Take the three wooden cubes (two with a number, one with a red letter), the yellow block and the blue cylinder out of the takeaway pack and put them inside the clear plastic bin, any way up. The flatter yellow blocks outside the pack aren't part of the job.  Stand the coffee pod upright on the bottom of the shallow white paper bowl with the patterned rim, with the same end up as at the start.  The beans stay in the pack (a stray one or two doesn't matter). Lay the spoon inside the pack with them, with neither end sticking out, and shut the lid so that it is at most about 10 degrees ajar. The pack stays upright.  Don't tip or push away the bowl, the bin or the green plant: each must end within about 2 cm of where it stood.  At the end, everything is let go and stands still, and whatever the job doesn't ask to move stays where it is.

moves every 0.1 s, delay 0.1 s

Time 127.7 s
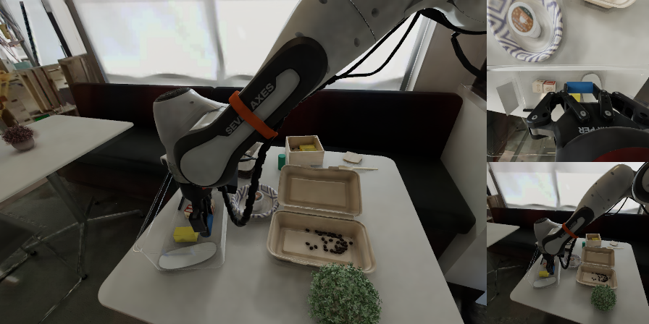C534 R473620346503600500499500400060e571496315

R487521505501500503490
R487519505
R488518505
R488518505
R488519505
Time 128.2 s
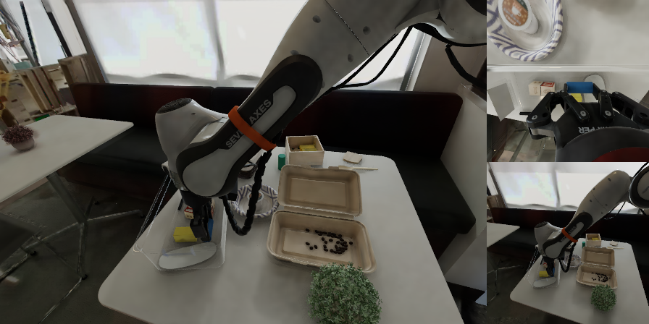C534 R473624346502600500500500400060e569499315

R488517505
R488514505
R488511505
R488509505
R489509504
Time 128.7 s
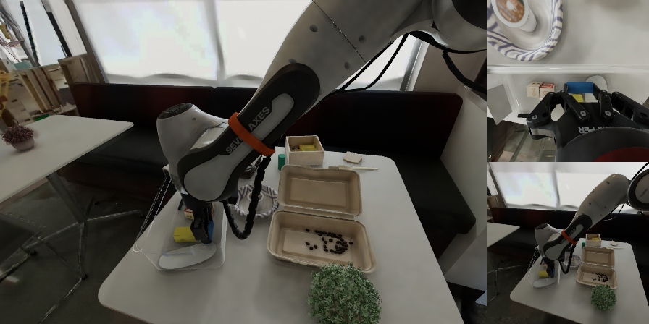C534 R472627346502600500500500400060e569501315

R491509503500501502516
R492508503500501502516
R493507503500501502516
R493506503500501502511
R494506502
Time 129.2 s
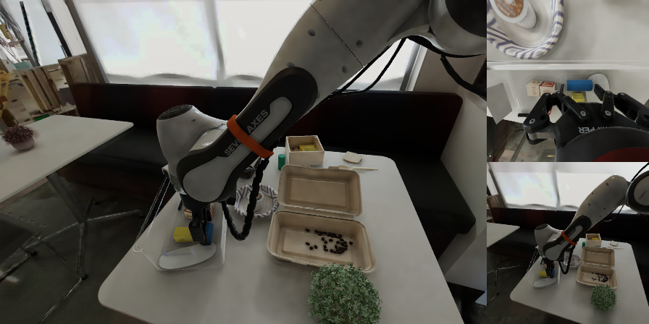C534 R471627347501600500499500400075e568502315

R494506502
R494506502
R494506502
R494507502
R495507502
R495507501
R495507501
R494506501
R495506501
R495506501
R495506501
R495506501
R495506501
R495506501
R496505501
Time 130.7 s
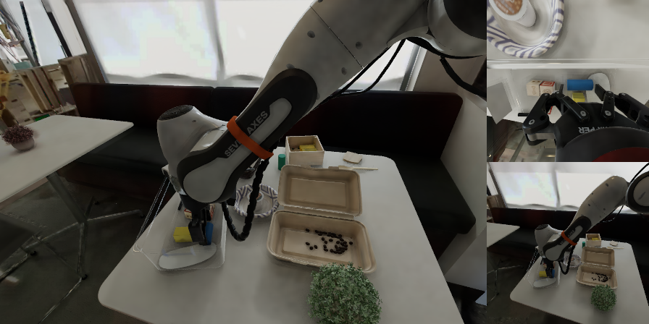C534 R470628347500600500499500400076e568502315

R497503501
R498501501
R498500501
hold
hold
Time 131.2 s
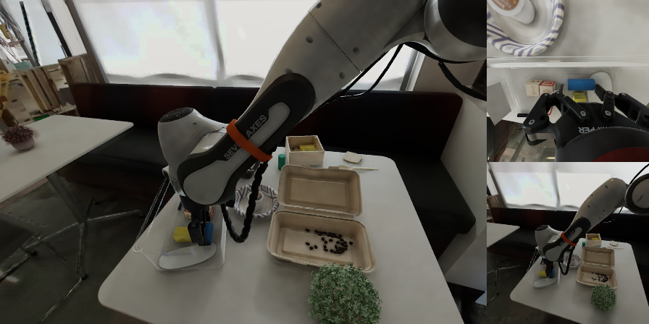C534 R470629347500600500499500400076e568503315

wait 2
R500488499
R500476499
R501464499
R503454498
R507441496
R512431494498500497500
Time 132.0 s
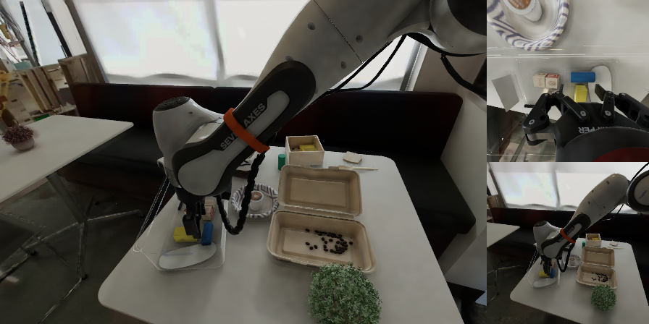C534 R467622349497600502499502400076e569500315

R527428497497500497460
R541428501497500497460
R555445506497500497460
R564462508497499496460
R568476508497499496469
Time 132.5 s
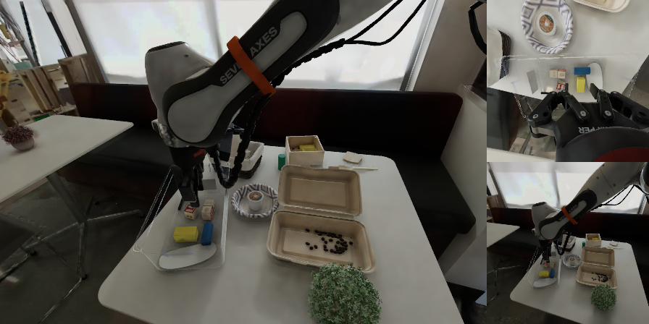C534 R471599354497600503497503400051e575487314

R553487500497498497478
R550492499497498498487
R549494499497498499500
R553494503498498500500
R544493501
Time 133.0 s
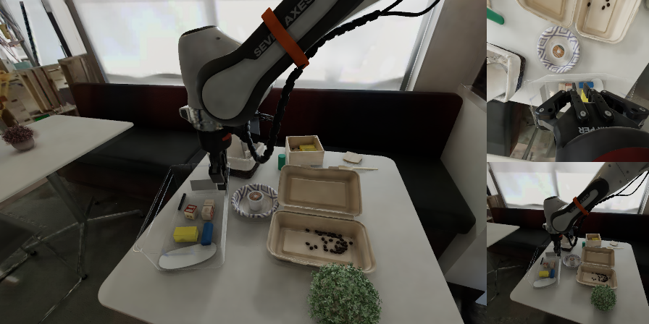C534 R486596360500600502496502400023e584477315

R546492502
R548492502
R552492504
R543492500
R544492501
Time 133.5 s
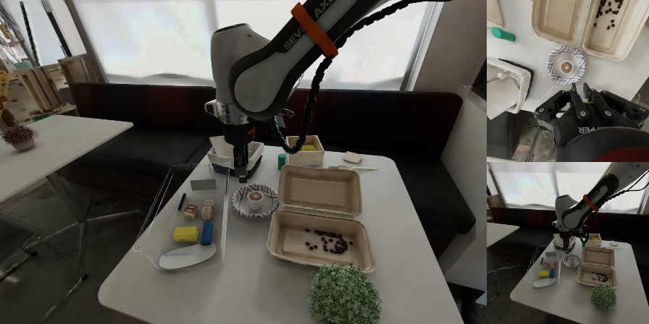C534 R500596367500600502496502400023e591472316

R546492501
R551492503
R542492500
R543492501498499500500
R545492502
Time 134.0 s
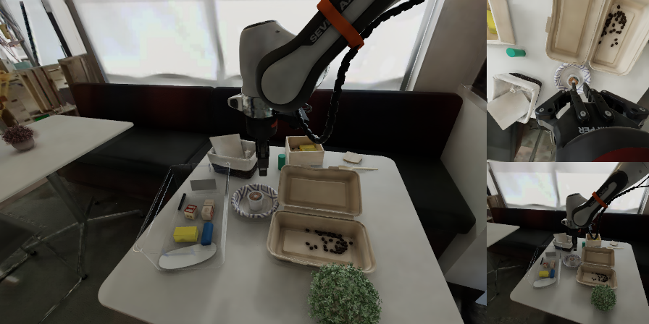C534 R513596373500600501496501400023e598468317

R549493504
R540493501
R542493501
R544493502
R549493504
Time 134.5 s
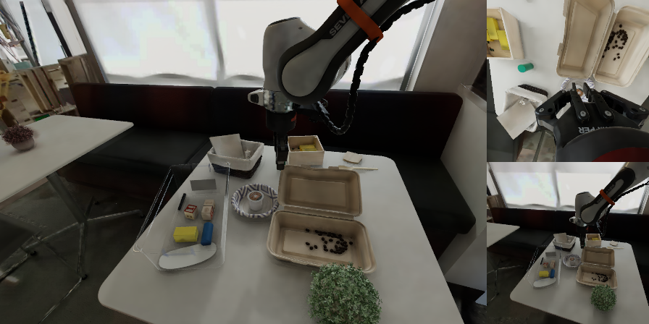C534 R526596378501600500496500400023e603465317

R540493501
R542493502
R543494502500499501500
R548494505
R540494501
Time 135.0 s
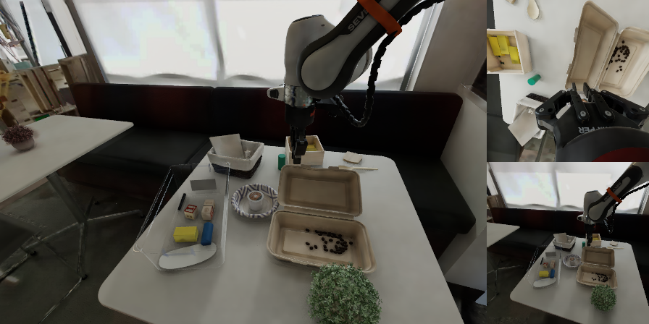C534 R539596384500600500496500400023e609463317

R542493502
R543493502
R547494505
R538494501
R540496502
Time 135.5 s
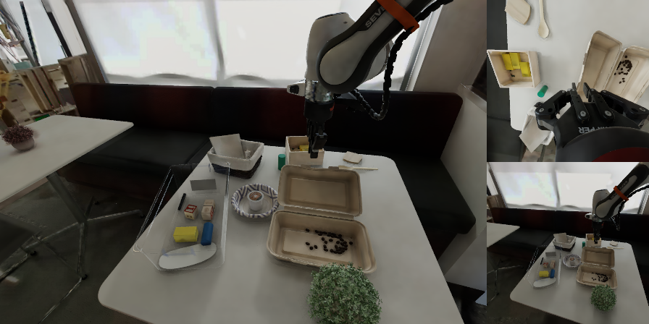C534 R553596390500600500495500400023e614461317

R541497502
R546498504500499500500
R537497501
R538499501
R538501502
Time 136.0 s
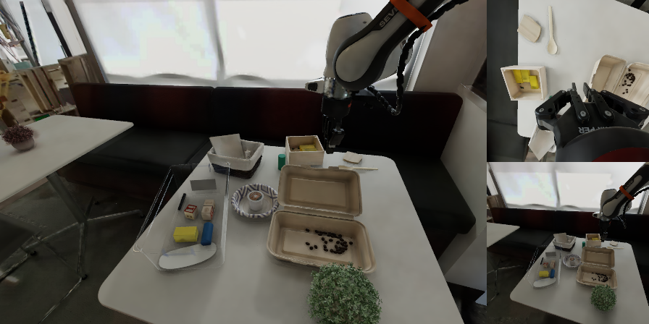C534 R566597396501600501495501400023e618460318

R543504504
R534502501
R535506502
R535509503499499501500
R539513506
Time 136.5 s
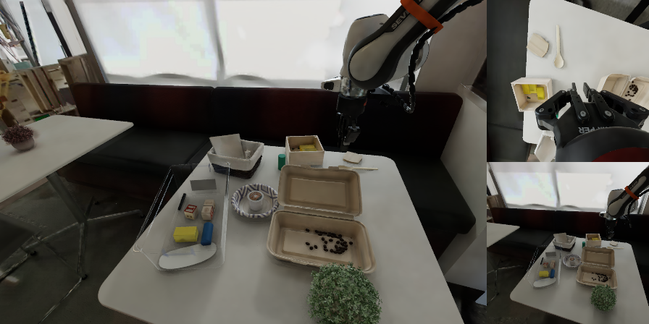C534 R579598401501600501494501400023e622461319

R530512503
R530514505
R531515507
R535516510
R527513508e507506508
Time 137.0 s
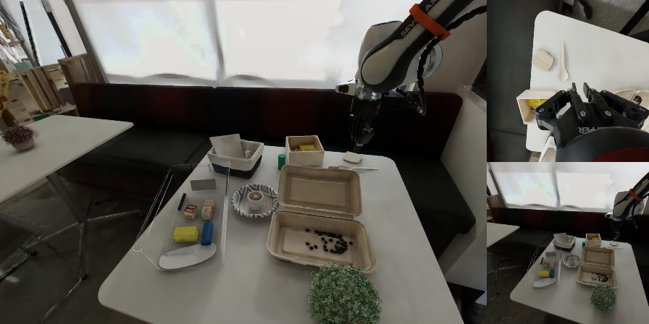C534 R592603405501600501494501400023e626462322

R529514511e507508510
R530515512
R533516514499499502500
R525513510
R522515509
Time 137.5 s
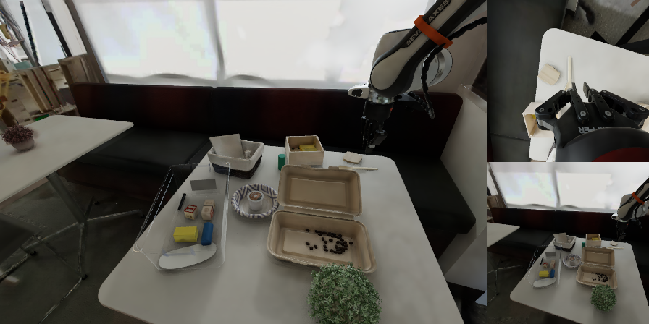C534 R605608411502600501494501400023e629465326

R518515508
R516515507
R515514507
R510515504
R505514501
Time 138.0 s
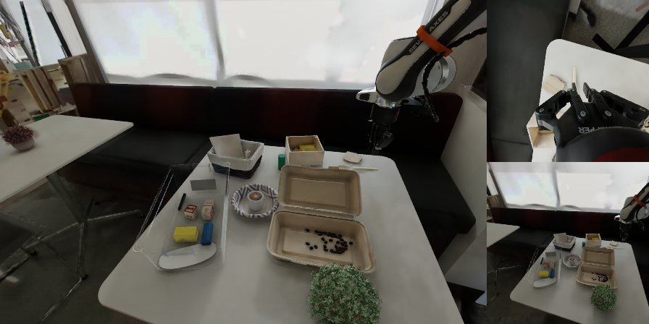C534 R613613414501600500494500400023e631469330

R501514499
R499512498
R499511498
R500510498
R500510499
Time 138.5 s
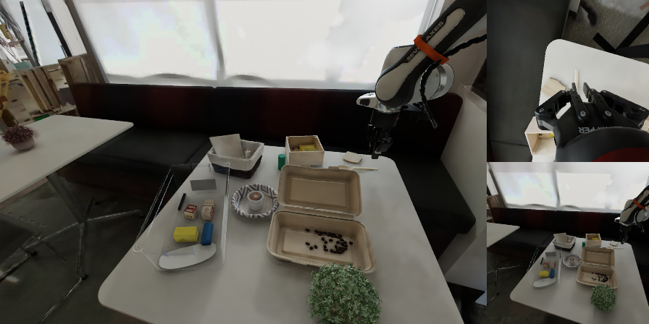C534 R614618415501600500493500400023e632472332

R500507498
R500505498
R500502498
R500501498
R500500498
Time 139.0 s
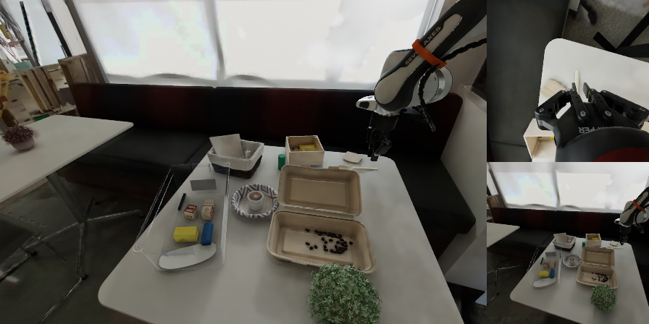C534 R614620415500600500493500400023e632474333

R500500497
R500501497
R500501497
R500501497
R500501497
R500501497
R500500497
R500500497
R500500498
R500500498
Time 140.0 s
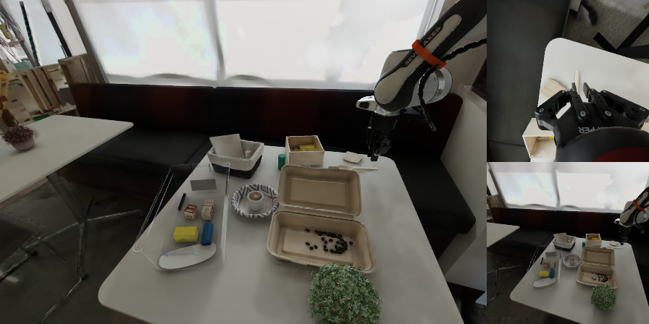C534 R614620415500600500495500400023e632474334

R500500498
R500500498
R500500498
R500499498
R500499498
R500499498
R501499498
R501499498
R500499498
R500499497
R499499497
R499499497
R502508498
R504516498
R504517498
R504519499
R503518501
R503512502
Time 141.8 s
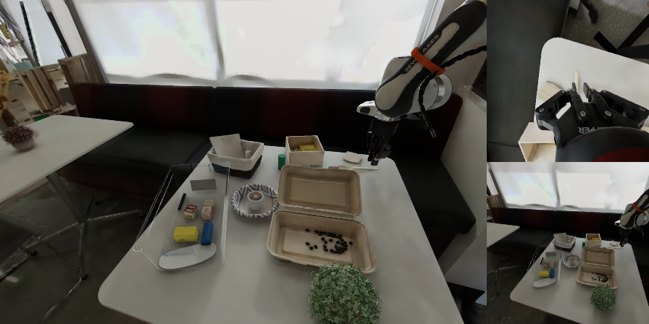C534 R615625414499600500494500400023e633476335

R502510504
R502509505
R502510505
R502511505
R502509505
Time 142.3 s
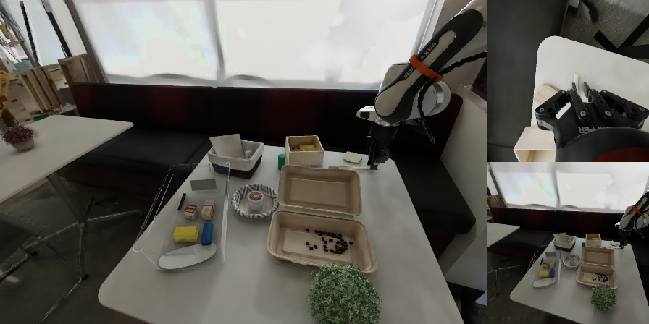C534 R615628413499600500495500400023e633478337

R502509506
R502509506
R501508506
R501506506
R501504506
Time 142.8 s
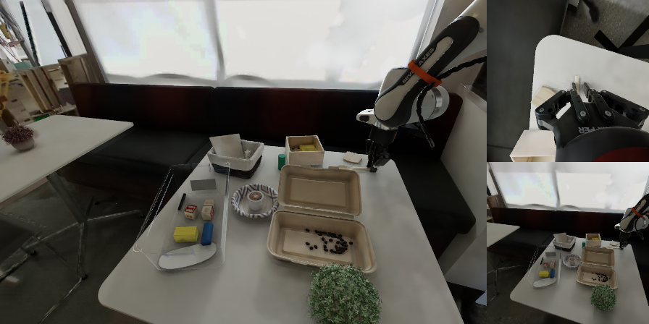C534 R615631413498600500495499400023e633480338

R501502506
R501502505
R501502504
R501502502
R501502501
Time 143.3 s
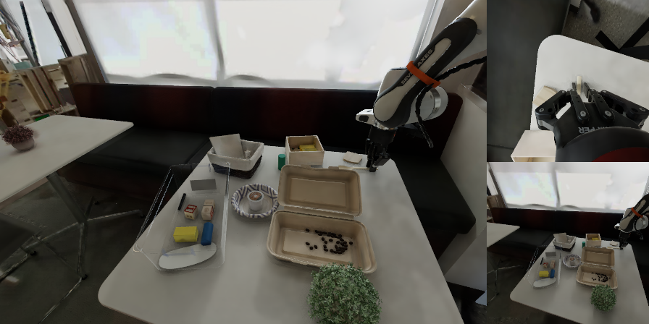C534 R615631415499600500495500400023e633481339

R501502500
R501502500
R500502500500501499476
R500502500500501499476
R500501499500501499479
R500501499499501499488
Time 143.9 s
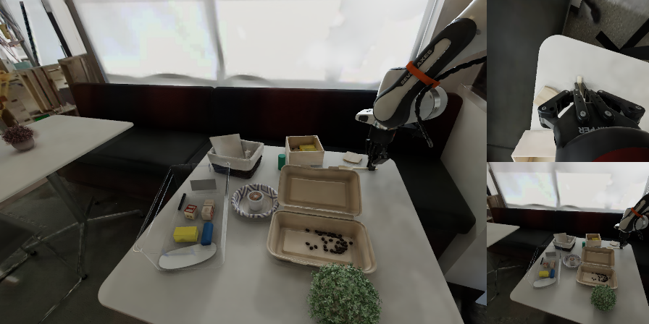C534 R615631415499600500495500400010e633481339

R500501499499501499491
R500501498499501500491
R500501498499501500491
R500501498
R500501498
R500501498
R500501498
R500501498
R500501498
R500501498
R500501498
R500501498
R500501498
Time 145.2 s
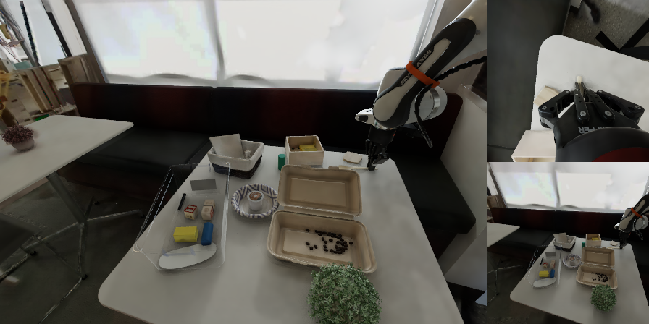C534 R615631415500600500495500400009e633481339

hold
hold
R500490499
R500478499
R496465494
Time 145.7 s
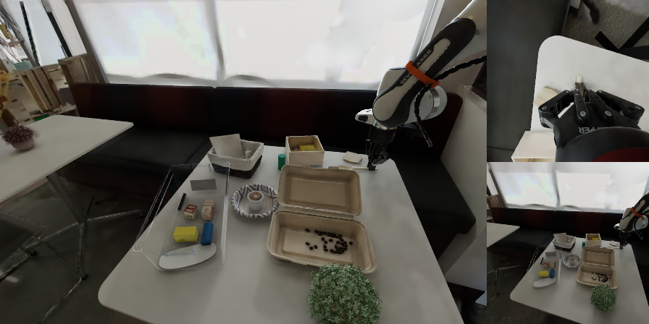C534 R615631415500600500495499400009e632480338

R493453491501501500491
R484439479
R478431466501503500491
R474427454501504500491
R482442460501503500491
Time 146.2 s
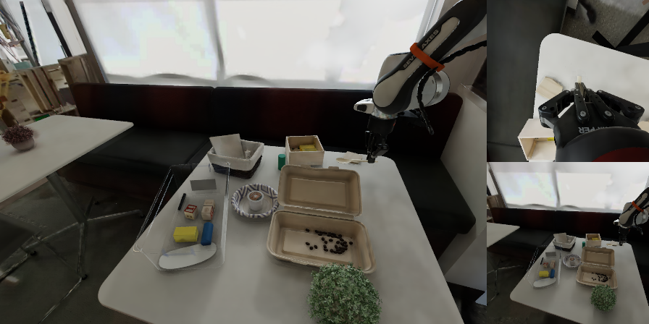C534 R610620412500600499493499400009e631473332

R482443457502503500491
R480447453502503500491
R474447446502504500491
R472453445502503499491
R473459445502503499491
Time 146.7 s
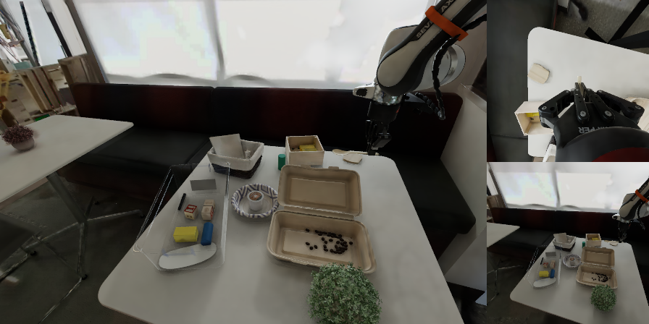C534 R601604399499600498489498401009e628460318

R476466448502503499491
R478474450502503500491
R479480452502503500491
R479484453502503500491
R478486454503503500491
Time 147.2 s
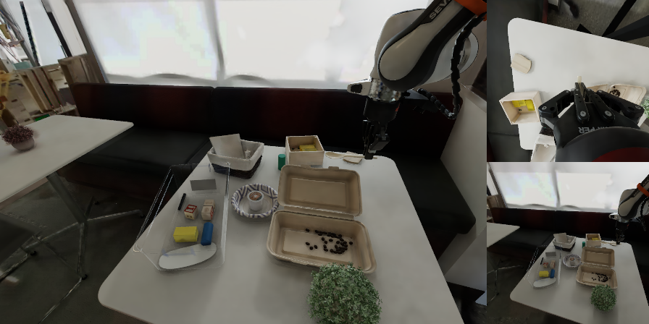C534 R589597382500600497486497401009e624452306

R477487455504503500491
R476487457505503500491
R476489458505503500491
R476491458505503501491
R477493460505503501491
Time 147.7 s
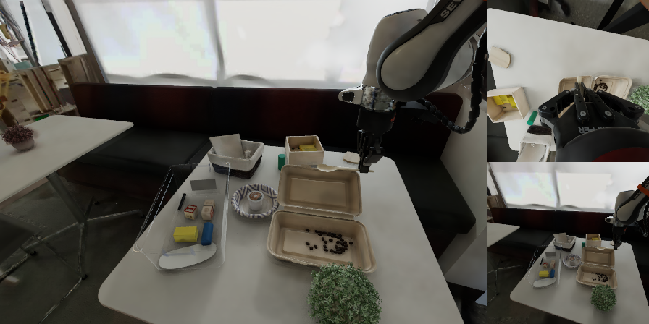C534 R578596366501600496483496402009e621449298

R478498461505503501491
R479503462505503501491
R479506464505504502491
R480512466505503502491
R481518469505503501491
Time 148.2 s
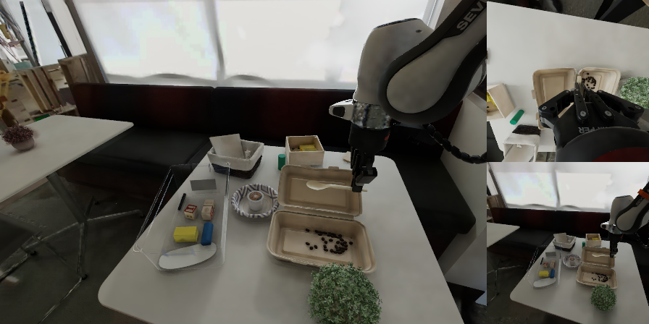C534 R568600351501600496479496402009e618449295

R481523471505502501491
R480528472504502502491
R479531473503502502491
R480533475503503502491
R481533477502503503491
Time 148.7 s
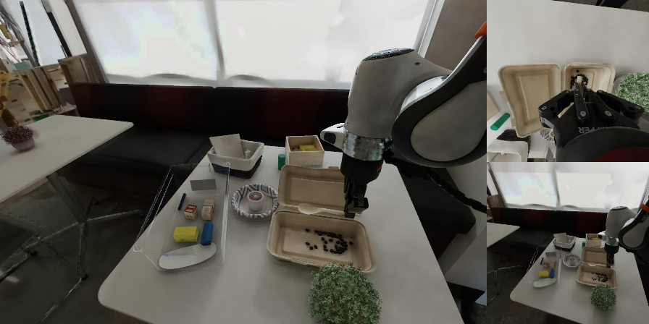C534 R561609339502600498476499403009e613452300

R481530481502502503491
R482525485502502503491
R484518492502501503491
R487515497502500503491
R489512501503500503491
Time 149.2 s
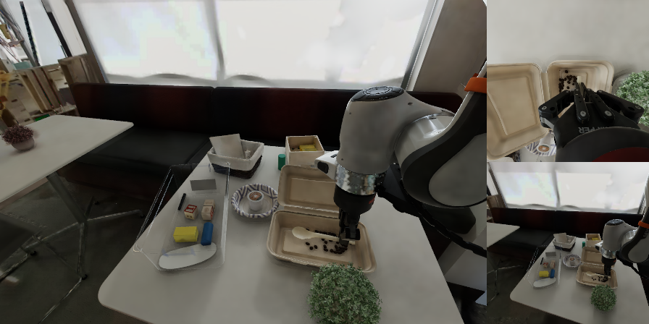C534 R557621331502600498473498404009e604458306

R491511503503500503491
R492509503502499503491
R492507502502499503491
R492506503502499503491
R493505503502499503491
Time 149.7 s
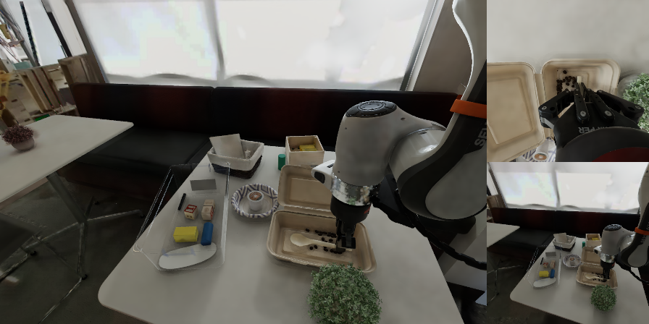C534 R556626330503600498473499404009e599462309

R493505502502499503491
R493502502502499504491
R493499503502499504491
R493497503502499503491
R494497502502499503491
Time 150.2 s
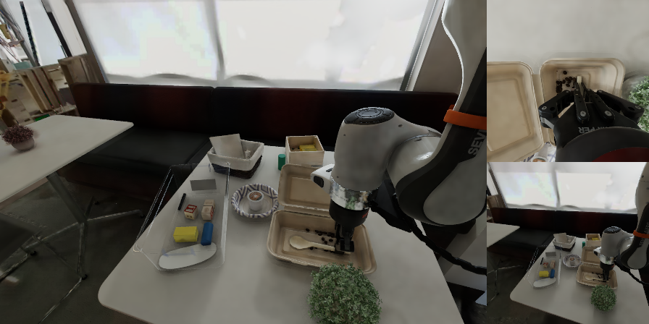C534 R556629330503600498473499404009e596464310

R494497502502499503491
R494497502502499503491
R494497502502499503491
R494497502502500503491
R494497502502500503491
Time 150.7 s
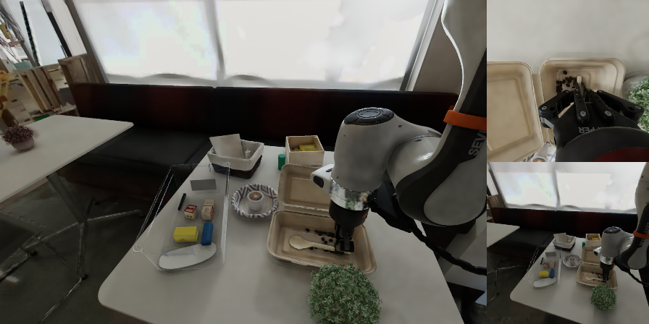C534 R556629330503600499473500404009e596464310

R494497502501499503491
R494497502501499503491
R494497502501499503491
R494497502501499503491
R494497502501499503491
R494497502501499503491
R495497502501499503491
R497497501
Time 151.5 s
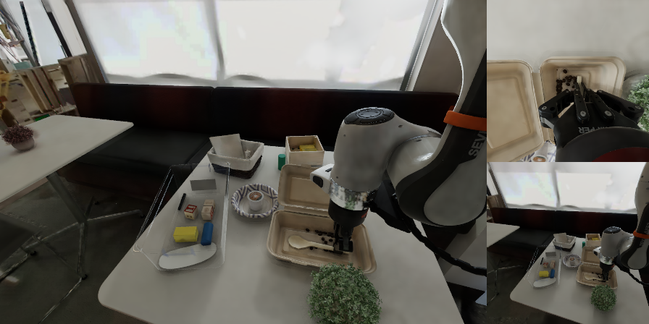C534 R555629330502600499473500404009e596464309

R499498501
R500498501
R500498501
R500498501
R500498501
R501498501
R501498501
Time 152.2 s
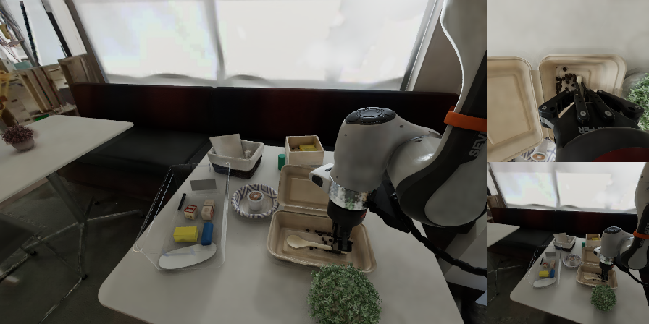C534 R554628331500600500474500403009e596464310

R502498501
R501498500
R501498500
R501498499
R501498499
R501498499500500500517
R501498499500500500517
R501498499500500500516
R501498499500500500508
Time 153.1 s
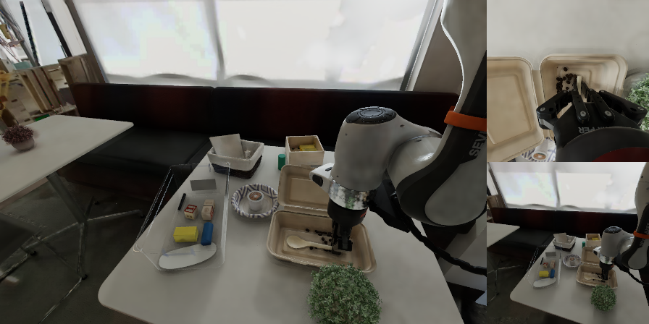C534 R554628331500600500474500404022e596464310

R501498499
R501498499
R501498499
R501498499
R501498499
R501498499
R501498499
R501498499
R500498499
R500498499
R500498499
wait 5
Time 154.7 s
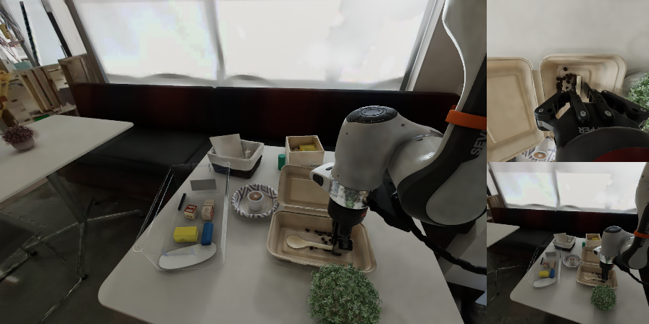C534 R554628331500600500474500404026e597463310

R501489500
R501477500
R502467502
R504460505
R506461514499509498540
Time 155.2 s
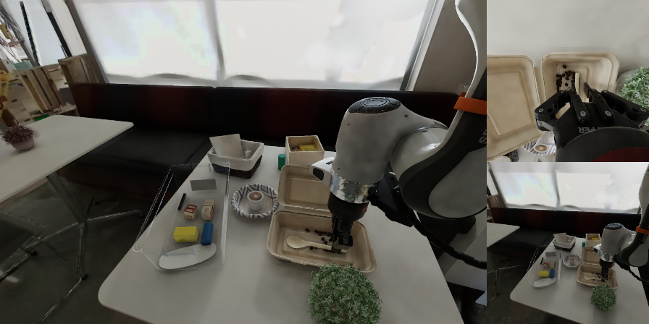C534 R553623331499600499474499404026e601460308

R507465520498516497540
R508471527496521496540
R506476530495524496536
R502478533495525497527
R498479535494525497519
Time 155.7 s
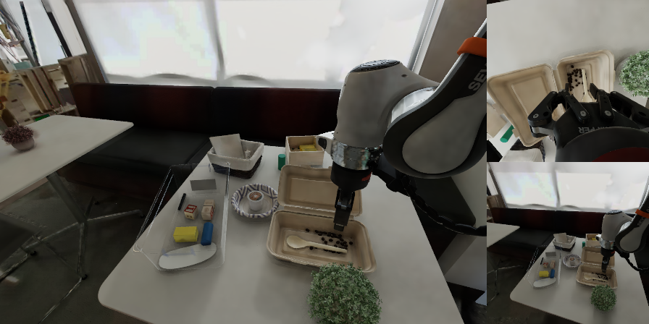C534 R556611340502600497453498412058e610453302

R496480534494526498511
R494480534494527498500
R494480534494528498500
R494479536493528497500
R495480538493528497500
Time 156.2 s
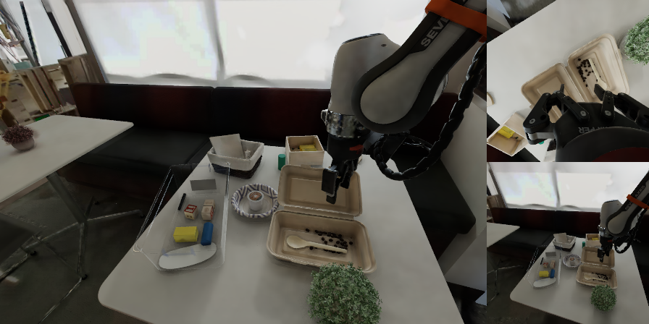C534 R558603353503600491427496432074e613452302

R495481539493528498500
R495485539493528498500
R494488539493528498500
R493493539492529498500
R492498539492529498500
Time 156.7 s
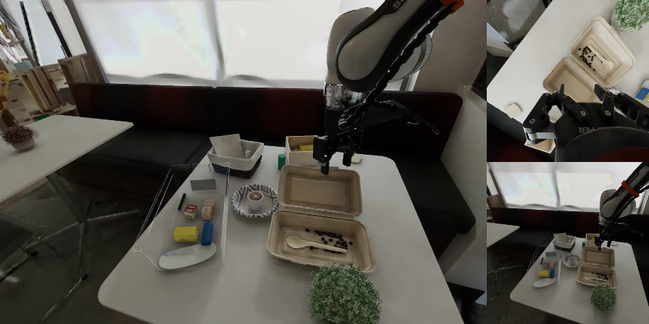C534 R560594367502599486409496460074e615453304

R491503539492529498500
R491506539491528498500
R491509541491528499500
R491511542492526499500
R491512534493521499500
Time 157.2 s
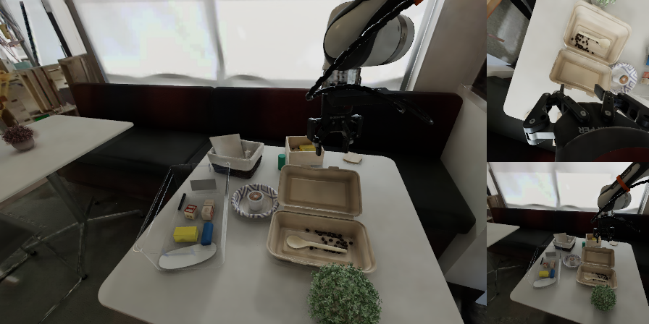C534 R561591380499598481400497493074e615456310

R491515530493519499500
R490516525493518499500
R490516523493517499500
R491515518494514500500
R491516514495511500500
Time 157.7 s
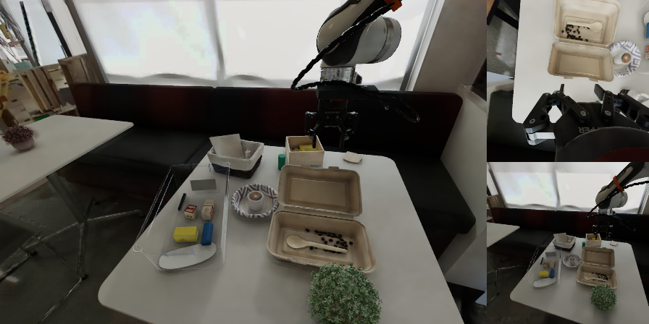C534 R562592390495597477401499515074e614461317

R492518510495508500500
R492518508496506500500
R492519508496506500500
R492519508496506500500
R492519509496506500500
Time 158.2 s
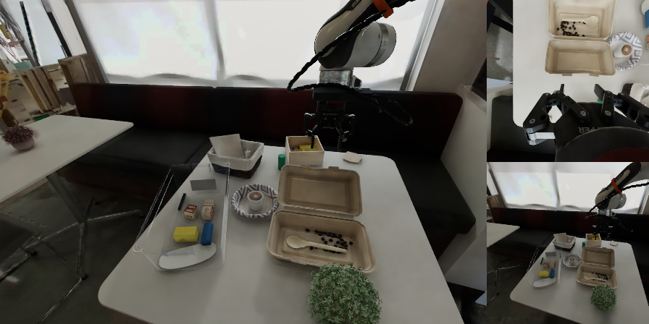C534 R562595392494597476402499522074e613464320

R492517508496505500500
R492515506497504500500
R492512505497503500500
R492511504497502500500
R492510503497502500500
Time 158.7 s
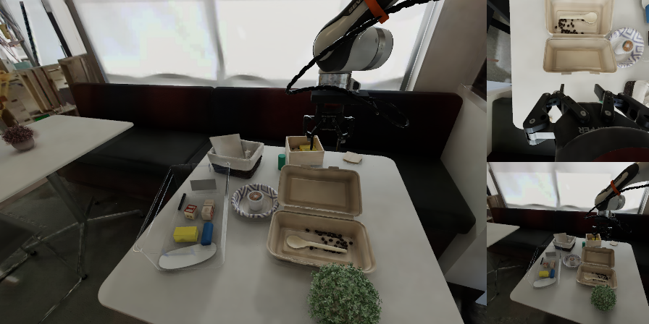C534 R561597394494597476403500525074e613466322

R493511503497502500500
R493511502497502500500
R493511502497502500500
R493511502497502500500
R493511502497502500500
R493511502497502500500
R494510502497502500500
R495508502
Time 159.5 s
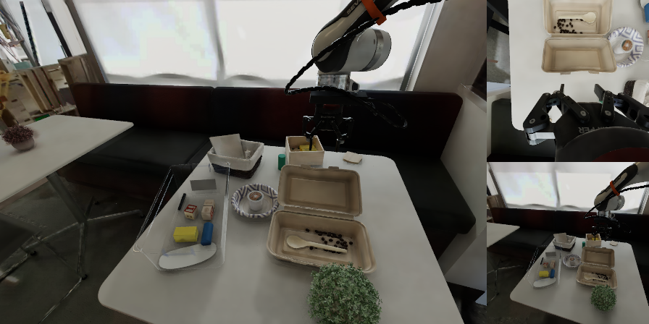C534 R561598394493596475403500526074e612466323

R496504502
R498500501
R499498500
R499498500
hold
